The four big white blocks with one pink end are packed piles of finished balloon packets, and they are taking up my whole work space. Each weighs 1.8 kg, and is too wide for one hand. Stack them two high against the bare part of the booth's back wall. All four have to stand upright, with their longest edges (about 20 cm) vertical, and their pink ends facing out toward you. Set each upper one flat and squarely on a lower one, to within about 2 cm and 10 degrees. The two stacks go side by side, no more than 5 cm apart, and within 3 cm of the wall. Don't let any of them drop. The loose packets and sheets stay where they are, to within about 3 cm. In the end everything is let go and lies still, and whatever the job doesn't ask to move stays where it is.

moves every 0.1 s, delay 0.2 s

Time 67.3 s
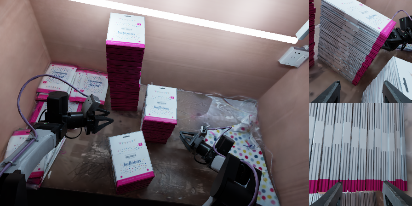C556 R560700340424520562526597502053 L483671338592525530538460417054

R473487476502495505522 L494509467490506492522
R482488485503496503511 L498504478493505494510
R491488493504498500500 L500499486496504496500
R498488497504500499500 L502495491498504497500
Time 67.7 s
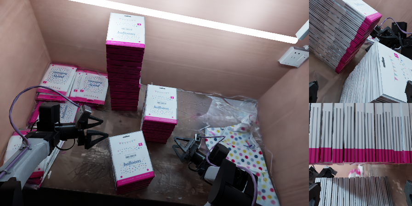C556 R552700332420515558518598499088 L480675329594522525533448421089

R499489498504500499500 L502495492499503497500
R498490497504500499500 L501494494500503497500
R498491497504500499500 L501494494500503497500
R498493497503500499500 L501495495
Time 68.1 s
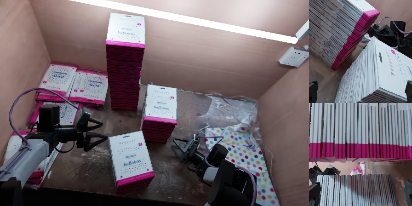C556 R552699332420514558518598500088 L480675328595521524531447421089

R500495499 L501496497
R500498500 L501497498
hold
hold
